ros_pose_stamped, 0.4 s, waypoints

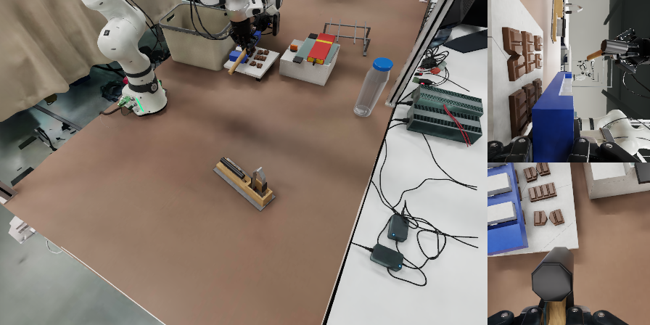R 349 -232 223, 0 27 -96, 100 -9 -3, 19. L 226 62 115, 10 -99 -2, 1 -2 100, 33. Camera 862 -1147 851, -31 50 -81, 88 48 -3
right_pose: {position: {x: 0.3488, y: -0.2323, z: 0.2231}, orientation: {x: -0.733, y: -0.667, z: -0.092, w: 0.102}}
right_gripper: {position: 0.0187}
left_pose: {position: {x: 0.2258, y: 0.0621, z: 0.1150}, orientation: {x: 0.715, y: 0.037, z: 0.032, w: 0.698}}
left_gripper: {position: 0.0331}

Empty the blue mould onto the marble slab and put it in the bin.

right_pose: {position: {x: 0.3558, y: -0.2425, z: 0.2268}, orientation: {x: -0.725, y: -0.669, z: -0.120, w: 0.113}}
right_gripper: {position: 0.0004}
left_pose: {position: {x: 0.2253, y: 0.0624, z: 0.1156}, orientation: {x: 0.717, y: 0.037, z: 0.031, w: 0.696}}
left_gripper: {position: 0.0005}
